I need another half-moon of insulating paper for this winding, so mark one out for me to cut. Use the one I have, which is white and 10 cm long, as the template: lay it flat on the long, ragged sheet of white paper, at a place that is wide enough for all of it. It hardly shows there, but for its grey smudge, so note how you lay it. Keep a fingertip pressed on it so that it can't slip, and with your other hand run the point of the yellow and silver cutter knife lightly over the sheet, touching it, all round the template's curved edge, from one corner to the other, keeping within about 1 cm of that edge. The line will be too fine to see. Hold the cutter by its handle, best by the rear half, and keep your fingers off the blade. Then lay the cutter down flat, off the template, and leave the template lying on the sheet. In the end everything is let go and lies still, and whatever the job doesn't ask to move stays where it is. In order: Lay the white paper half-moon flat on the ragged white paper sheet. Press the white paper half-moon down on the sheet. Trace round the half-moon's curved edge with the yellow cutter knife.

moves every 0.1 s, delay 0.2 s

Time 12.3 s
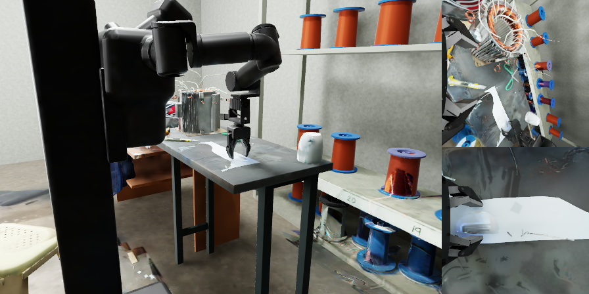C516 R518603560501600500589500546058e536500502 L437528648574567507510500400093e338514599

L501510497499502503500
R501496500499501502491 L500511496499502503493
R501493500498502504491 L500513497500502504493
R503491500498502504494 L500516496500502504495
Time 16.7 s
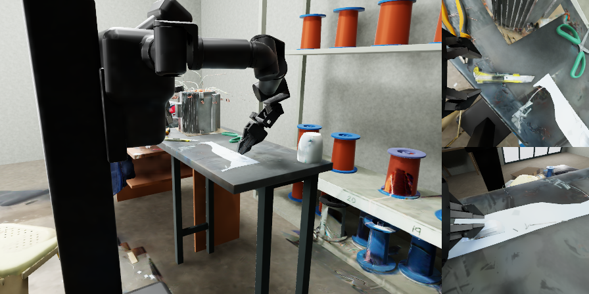C516 R520596559439579488577562514009e535507505 L436585639528596496485500401060e350505621

R498502501500502504500 L499510498
R500502500500502503500 L499509498500501503500
L499508498
R499502499499501502500 L500507498
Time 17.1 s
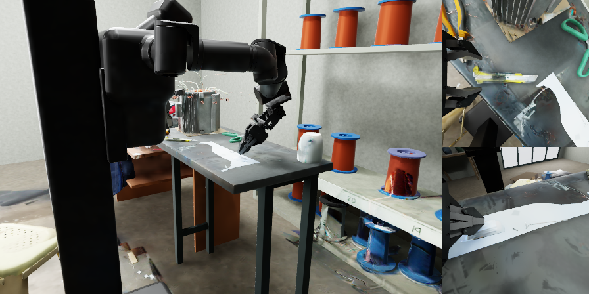C516 R520597559435575489574566513000e534510505 L435589639524597496484500401054e352505623

L499507499500501502500
R500502500500501502500 L499506498
L499506499
R500501499499501502500 L499506499500500502500
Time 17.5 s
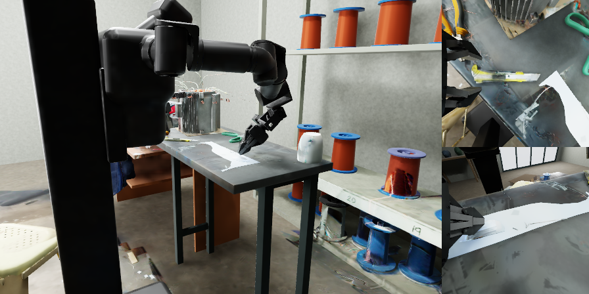C516 R519597559434574489573567511000e534511505 L435591638522597496483500401054e354505625

R500501499499501503500 L500505499
Re499509499 L500505499500501502500
R500501500499501502500e499509498 L500505500
R498500501500502503500 L500505500
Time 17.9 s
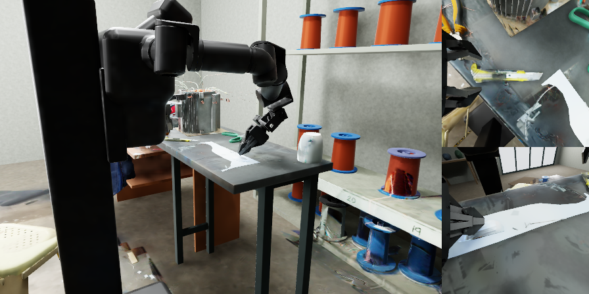C516 R520598559432573489572569511000e534512505 L435593638520598496483500402054e355505627

R500501500500501502500 L499506499500501502500
R500501500500501503500 L499506499
L499505499
L499503500
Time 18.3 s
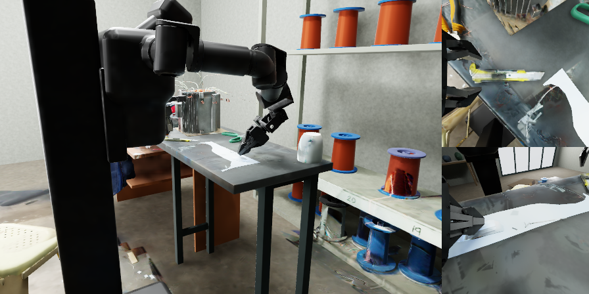C516 R519598559430571490570570510000e534514505 L435595638519598496482500402054e356505628

hold
hold
hold
hold
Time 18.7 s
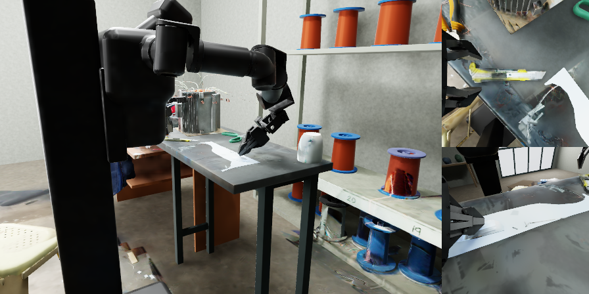C516 R519598559429570490569572509000e534515505 L435596638518598496481500402054e357505628

hold
hold
R500501500 L501502499
R500502500 L502503499
R500503501 L503504498
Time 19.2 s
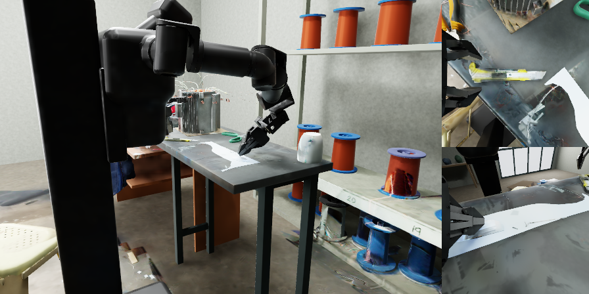C516 R519598559429570490569572509000e534515505 L435596638518598496481500402054e357505628

R500503501 L503503498
R500503500 L503503498
R500503499 L503503499
R500504499 L503503499
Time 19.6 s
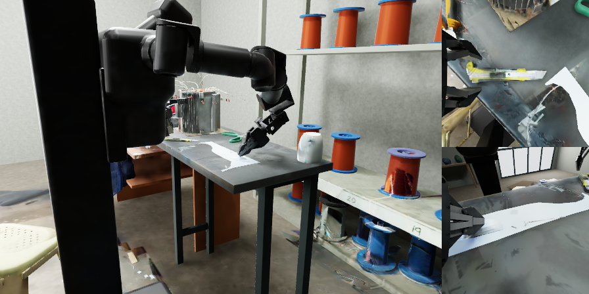C516 R519599559429570491569572509000e533516505 L436598637518598496481500402054e358506629

R501504500 L503502498
R501504500 L503503498
R500504499 L503503499
R500504499 L502504499
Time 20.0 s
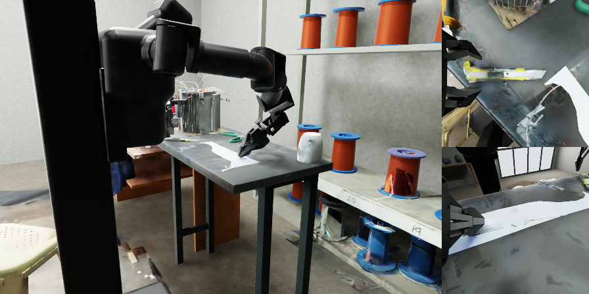C516 R520600559429570491569572509000e533517505 L437599637518598496481500402054e359506630

R500503499e499508499 L502503499
R500503499e499508498 L501503499
R498501500 L501504499
R499501500 L501504499
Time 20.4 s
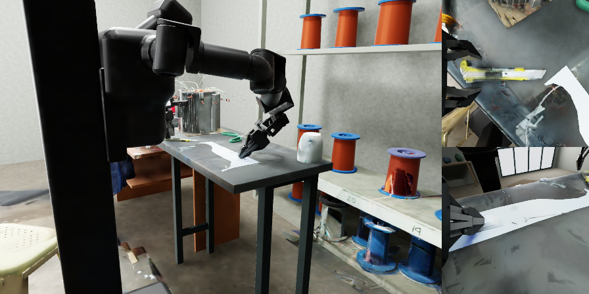C516 R520601559429570490569571509000e533518505 L437601637518598496481500402054e360506631

L501504498
R500501500 L500504499
R500502500 L500504499
L499505499
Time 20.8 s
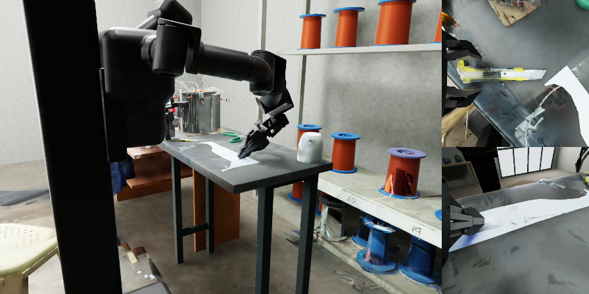C516 R519602559429570490569572509000e532519505 L438602637518598496481500402054e361506632

L500504499
R500502500 L499502499
R500503500 L500501500
R500500500 L500500500
